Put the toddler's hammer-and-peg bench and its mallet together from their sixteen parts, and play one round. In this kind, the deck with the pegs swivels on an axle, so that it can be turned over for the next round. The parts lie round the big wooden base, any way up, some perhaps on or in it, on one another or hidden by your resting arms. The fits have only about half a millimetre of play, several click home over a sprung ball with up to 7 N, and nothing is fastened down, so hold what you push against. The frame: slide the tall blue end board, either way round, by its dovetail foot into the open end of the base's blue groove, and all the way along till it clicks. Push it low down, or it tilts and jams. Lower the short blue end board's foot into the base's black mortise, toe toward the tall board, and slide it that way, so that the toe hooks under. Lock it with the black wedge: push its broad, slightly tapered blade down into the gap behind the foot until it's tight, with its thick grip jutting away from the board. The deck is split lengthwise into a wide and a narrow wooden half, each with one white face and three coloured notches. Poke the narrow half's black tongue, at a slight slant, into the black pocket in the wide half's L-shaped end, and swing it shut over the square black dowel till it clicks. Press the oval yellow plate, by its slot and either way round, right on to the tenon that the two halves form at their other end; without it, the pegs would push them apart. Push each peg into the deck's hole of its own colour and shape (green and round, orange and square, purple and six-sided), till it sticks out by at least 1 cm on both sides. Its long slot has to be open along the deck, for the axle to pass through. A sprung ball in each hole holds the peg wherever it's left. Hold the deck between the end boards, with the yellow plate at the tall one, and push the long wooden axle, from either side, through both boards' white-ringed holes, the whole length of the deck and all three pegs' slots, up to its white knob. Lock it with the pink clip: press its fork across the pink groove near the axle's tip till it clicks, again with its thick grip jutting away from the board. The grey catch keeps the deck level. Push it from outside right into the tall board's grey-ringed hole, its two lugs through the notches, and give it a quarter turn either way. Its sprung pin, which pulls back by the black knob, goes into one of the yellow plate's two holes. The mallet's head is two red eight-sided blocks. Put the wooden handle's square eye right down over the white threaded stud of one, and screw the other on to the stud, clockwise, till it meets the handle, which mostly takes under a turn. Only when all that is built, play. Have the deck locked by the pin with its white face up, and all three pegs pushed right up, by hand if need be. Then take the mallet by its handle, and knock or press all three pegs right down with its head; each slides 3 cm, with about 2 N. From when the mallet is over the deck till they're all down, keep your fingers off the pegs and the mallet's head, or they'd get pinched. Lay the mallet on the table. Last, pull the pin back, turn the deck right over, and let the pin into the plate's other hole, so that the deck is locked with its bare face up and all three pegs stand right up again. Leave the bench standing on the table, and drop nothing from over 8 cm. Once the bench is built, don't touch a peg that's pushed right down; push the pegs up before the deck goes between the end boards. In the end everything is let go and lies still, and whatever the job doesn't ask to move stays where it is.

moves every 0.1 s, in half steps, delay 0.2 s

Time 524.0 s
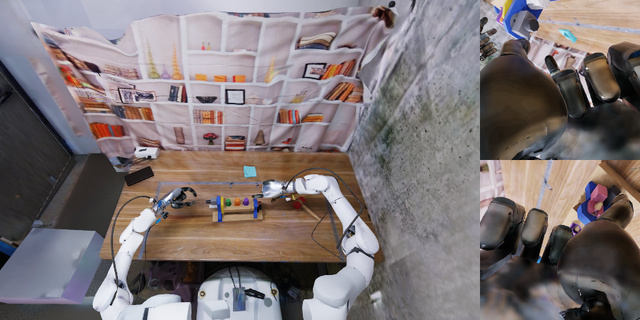C553 R534784406474596506595527483092e610723320 L443781401588548498499506600028e391745283

R510490474499500511500 L471488495
R506494476497500510500 L489498496
R501484478498500512500
R504486477499502511500
R504490481500502509500
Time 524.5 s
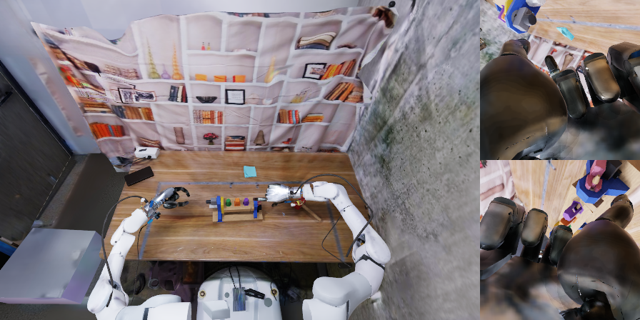C553 R535778398461592505590540483092e617723312 L436779400587548499498506600028e389743282

R504492484501500507500
R503492486499500506500
R502492488499500506500
R502492488501500507500
R502492488501500507500
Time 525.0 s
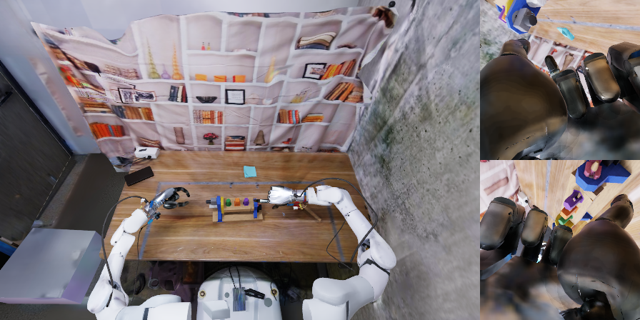C553 R535776394455589504587545482092e619722308 L436779400587548499498506600028e389743282

R502496492
hold
hold
hold
hold
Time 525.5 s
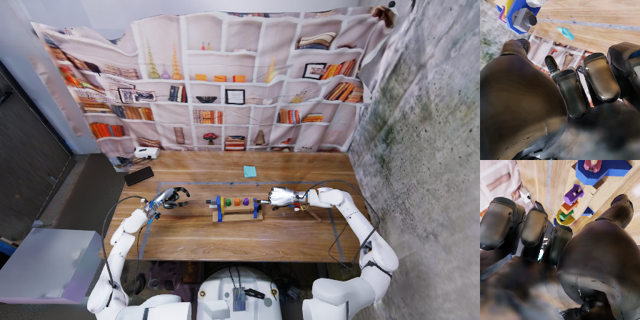C553 R535775393452588504586548483092e620722306 L436779400587548499498506600028e389743282

hold
hold
hold
hold
hold
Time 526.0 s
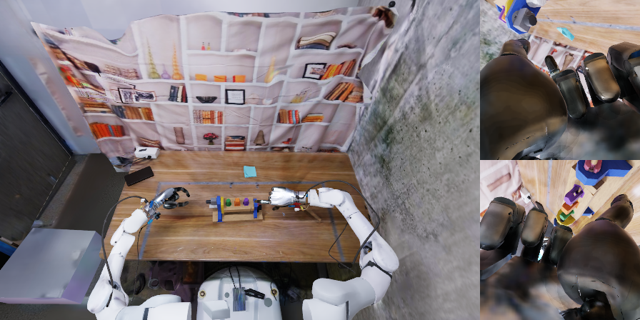C553 R535775393452587504586548482092e620722306 L436779400587548499498506600028e389743282

hold
hold
hold
hold
hold
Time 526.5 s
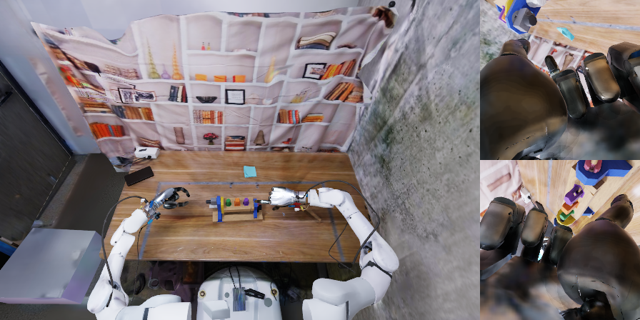C553 R535775393452587504586548482092e620722306 L436779400587548499498506600028e389743282

done
